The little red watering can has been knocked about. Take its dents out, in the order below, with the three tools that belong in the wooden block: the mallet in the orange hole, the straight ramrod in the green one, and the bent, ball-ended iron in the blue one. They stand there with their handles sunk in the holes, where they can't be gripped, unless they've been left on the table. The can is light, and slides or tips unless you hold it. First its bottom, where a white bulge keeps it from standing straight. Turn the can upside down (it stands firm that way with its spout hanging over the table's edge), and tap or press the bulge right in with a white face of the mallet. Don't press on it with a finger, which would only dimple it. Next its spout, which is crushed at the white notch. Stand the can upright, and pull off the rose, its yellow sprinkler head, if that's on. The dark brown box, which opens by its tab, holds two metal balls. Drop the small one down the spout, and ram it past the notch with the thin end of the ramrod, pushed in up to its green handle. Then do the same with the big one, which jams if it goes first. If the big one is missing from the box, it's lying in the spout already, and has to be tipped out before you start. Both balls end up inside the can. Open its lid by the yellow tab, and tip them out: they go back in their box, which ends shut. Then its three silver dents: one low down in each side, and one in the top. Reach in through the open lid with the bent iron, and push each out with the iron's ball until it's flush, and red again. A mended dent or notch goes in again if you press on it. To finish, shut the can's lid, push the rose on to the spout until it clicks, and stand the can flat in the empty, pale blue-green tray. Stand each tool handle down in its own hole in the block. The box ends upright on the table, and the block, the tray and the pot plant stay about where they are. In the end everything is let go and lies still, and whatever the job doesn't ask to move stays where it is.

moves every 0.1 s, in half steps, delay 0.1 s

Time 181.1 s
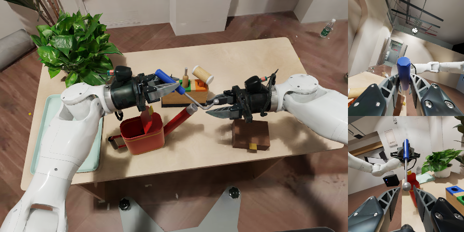C562 R525644333401511489493532594030e620609272 L505621340597482514507466406018e426636253

R488502495
R494502496
R496502498
R496502498
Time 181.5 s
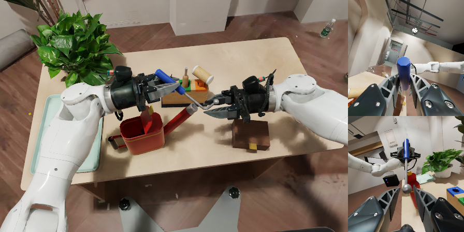C562 R524644333401511489493532594030e620609273 L505621340597482514507466406018e426636253

R496502496
R498502498
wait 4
R500500500500500500470
R500500500500500500470
R500500500500500500484
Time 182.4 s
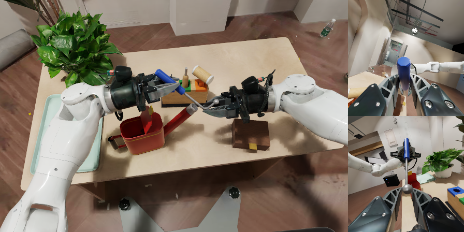C562 R524644332401511489493532594012e620609273 L505621340597482514507466406018e426636253

R500500500500500500495
R500500500500500500495
R500500500500500500495
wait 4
R500500500500500500514
R500500500500500500511
R500500500500500500508
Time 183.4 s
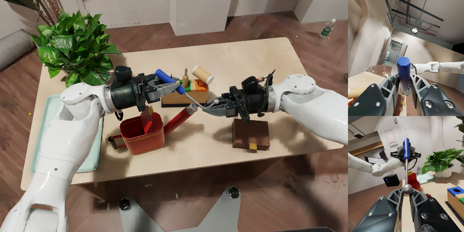C562 R524644332401511489493532594012e620609273 L505621340597482514507466406018e426636253

hold
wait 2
R498496500
R496494502
R496494502
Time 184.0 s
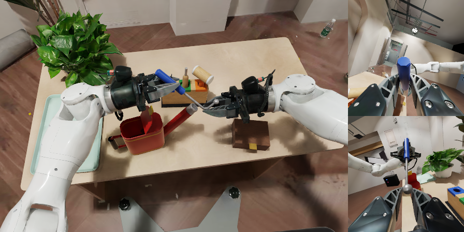C562 R524644332401511489493533594016e620609273 L505621340597482514507466406018e426636253

R498496500
hold
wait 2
R500498502500500500484
R500498502500500500484
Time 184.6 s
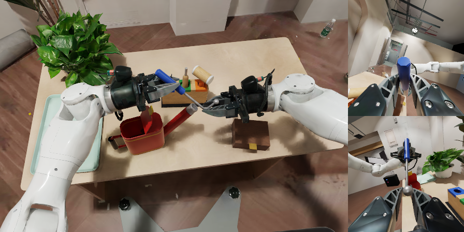C562 R523644332401511488493533594011e620609273 L505621340597482514507466406018e426636253

R500498500500500500495
R500498500500500500495
R500498500500500500495
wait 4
L502500500500500502524
L502500500500500502524
L500500500500502500519
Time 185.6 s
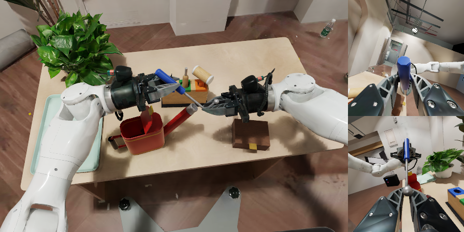C562 R523643333401511488493533594007e620609273 L505621339597483514507466406030e426636253

hold
hold
hold
hold
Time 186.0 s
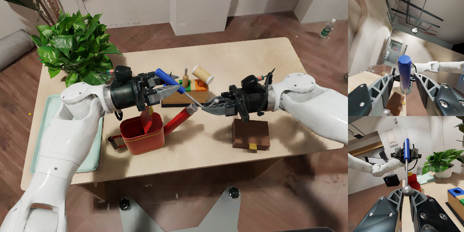C562 R523643333401511488493532594007e620609273 L505621340598483513507466406041e425636250

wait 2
L449512491502494500500
L397524481502486500500
R490494523525506492495 L401536477502464502500
R481488545549512485495 L436534472506448502500
R477472551557512484495 L455540457506444504500
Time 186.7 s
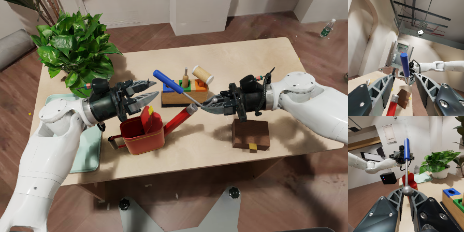C562 R522644336402517494497521598007e620608273 L489626337593483531525469408041e419635238

R477472549557512482495 L457542453506444506500
R477472547557510480495 L461546449505444508500e508492356
R477474545556506478495 L461552447503444508500e527494362
R477474543554504476494e495494508 L460556445502444506500
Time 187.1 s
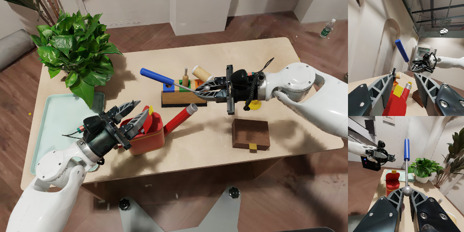C562 R518641347406531512506479598007e621604274 L480636329573485567563476426041e418634209

R475476540554504474494e491498511 L462562443501444508500
R471476538552502473494 L464570443499444510500
R472478536550500469494 L462576445495444510500
R472476536548498465495 L461584451493444510500
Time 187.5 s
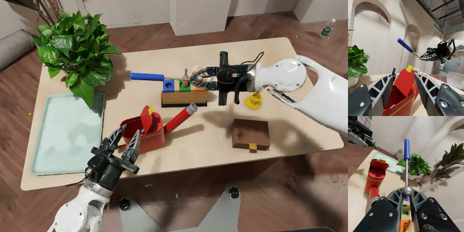C562 R514637356415543530500443582007e620603276 L471649319540489591589483459041e430634186

R472476534549498463494 L461590455493444512500
R472476534547496463494 L456600469491444511500
R472480530545494461494 L451606481489444511500
R472480530541494457495 L446608502489446511500
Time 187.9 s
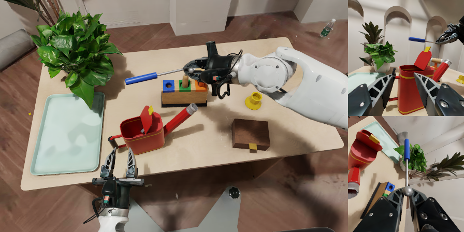C562 R510634364428552546479421558007e615599282 L461668311500495600600493499041e449637176

R472482526539492454494 L443612518487446511500
R470478526539490454494e458480535 L465568514491468507500e570536537
R472482526535492452494e454478535 L494524504498492500500e529510512
R472482524531492452494 L494504500
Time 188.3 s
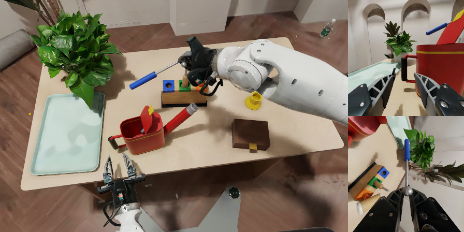C562 R507632370445560559449421533007e607593288 L453684313472500596596500528041e466646182

R474482524531490450494
R474482524530490448494
R474484522526490446494
R475482520522488443494
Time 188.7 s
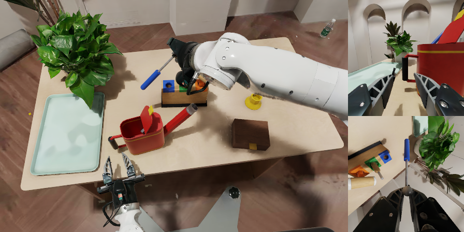C562 R503630375465564569420441514007e596585295 L453684313472500596596500528041e467646182

R475482520520488443494
R475484518518488443494e421468519
R475486516516488441494e417476513
R479508513511492453494
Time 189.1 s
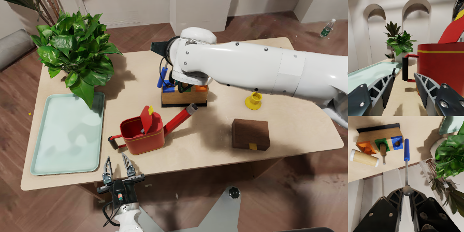C562 R500628379487565575402479501007e581578299 L453685313472500596596500528041e467646182

R481526509510494465494
R490522503505496480494
R494508500
hold
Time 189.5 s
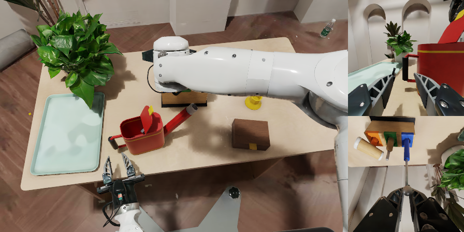C562 R497632381497562578400500496007e571577300 L453685313472500596596500528041e467646182

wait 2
R498504502502500500494
R498510502504500500494
R498510500
R498514496
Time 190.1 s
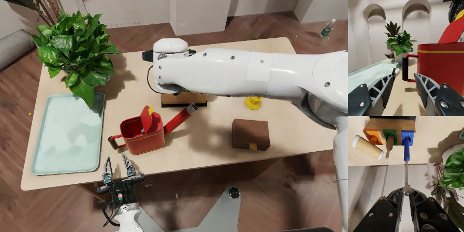C562 R497632381498561579400500497007e571577300 L453685313472500596596500528041e467646182

R496514498
R496516498
R498514498
R500516500
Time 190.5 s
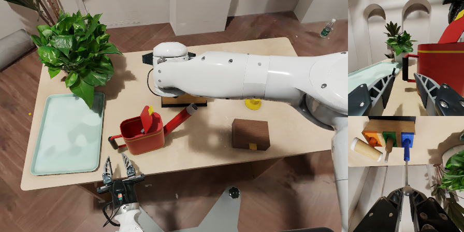C562 R497635381498561579400500497007e570578301 L453685313472500596596500528041e467646182

R500514500
R500508500
hold
hold
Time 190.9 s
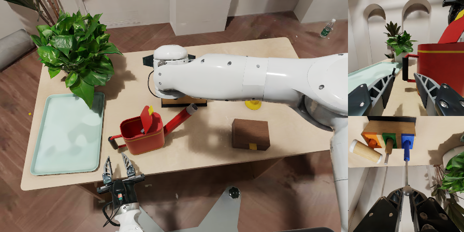C562 R497636381497561579400500497007e570580301 L453685313472500596596500528041e467646182

hold
R498528500
R500554500
R502564496
R500554496
R498542498
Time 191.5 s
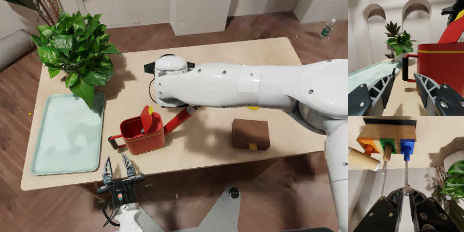C562 R497646381497560580400500497007e569584301 L453685313472500596596500528041e467646182

R500524498
R500520500
R500520500
R500522498
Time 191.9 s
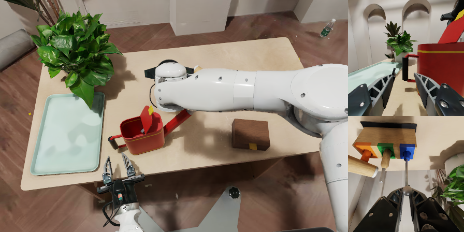C562 R497651381497561580400500497007e568586301 L453684313472500596596500528041e467646182

R500518498
R500516500
R500516500
R500516500
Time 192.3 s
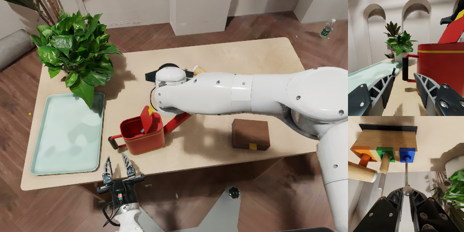C562 R497654381497561580400500497007e567588301 L453684313472500596596500528041e467646182

R500512500
R500506500
hold
hold
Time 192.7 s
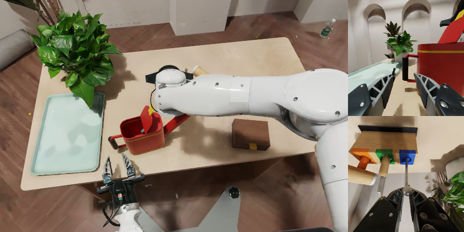C562 R497656381497561579400500497007e567589301 L453684313472500596596500528041e467646182

hold
R500500500500500500523
R500500500500500500523
R500500500500500500517
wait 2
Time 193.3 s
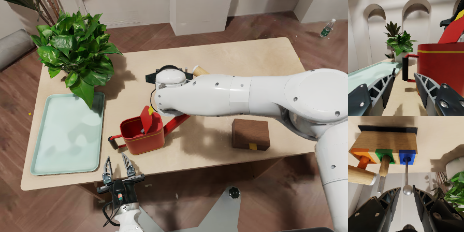C562 R497656381497561579400500497028e568589301 L453684313472500596596500528041e467646182

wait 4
R501468452500500504500
R504434406498500506500
R500442406488496527500
R499468426479494549500
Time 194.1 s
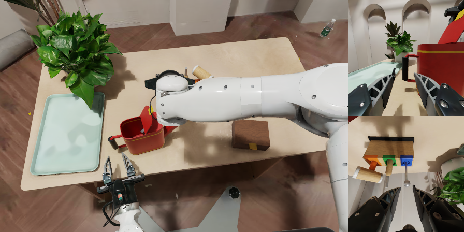C562 R497649369494562578400495496028e574586301 L453684313472500596596500528041e467646182

R510488435470498554500
R512492437468498554500
R512494439466500552500e597546462
R514496439463500550500e587550456
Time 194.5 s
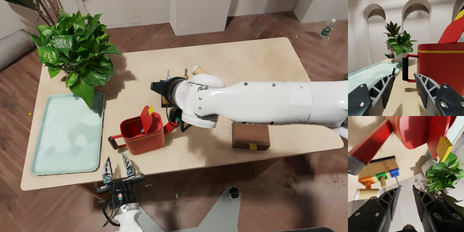C562 R496646355466569563410457498028e594588296 L453684313472500596596500528041e467646182

R510496437459500547500
R512496437457500543500
R510494439455500541500
R510494439453500539500
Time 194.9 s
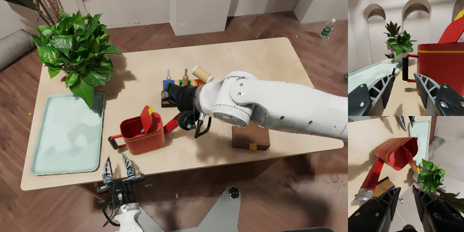C562 R496645341441570541429431515028e608596288 L453684313472500596596500528041e467646182

R508496466472500522500
R508500495494502506500
hold
hold
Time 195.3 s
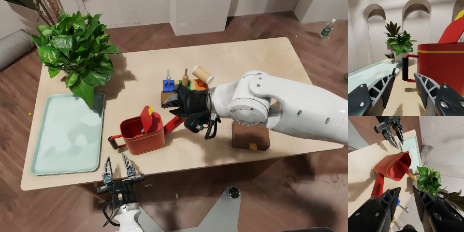C562 R498644335432567530439426527028e613599283 L453684313472500596596500528041e467646182

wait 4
R491520507500498500472
R483542515500498500472
R469540508498498498486
R458524499
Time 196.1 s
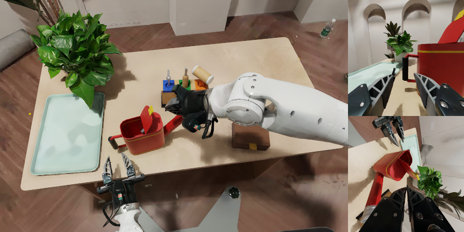C562 R495648337432566530439425526000e611600285 L453684313472500596596500528041e467646182

R443500490
R435490480
R427492475
R427500477e442522524
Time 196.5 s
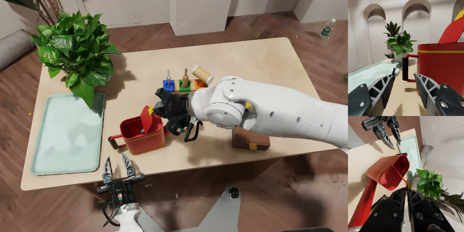C562 R485649335432567530438426527000e603602290 L453684313472500596596500528041e467646182

R453504485e463520514
R453516481
R445526482
R457520481
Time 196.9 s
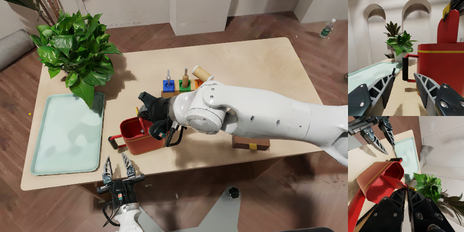C562 R474650332432567530439426526000e595605293 L453684313472500596596500528041e467646182

R465528486
R465538490
R465538484
R477534488
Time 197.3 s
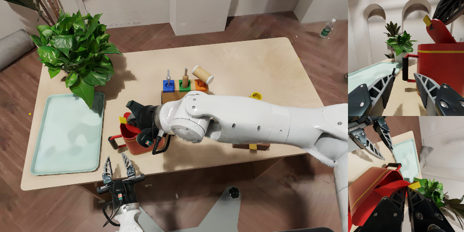C562 R466656330432567530439426526000e588609295 L453684313472500596596500528041e467646182

R486532495
R490532495
R492526495
R494522496
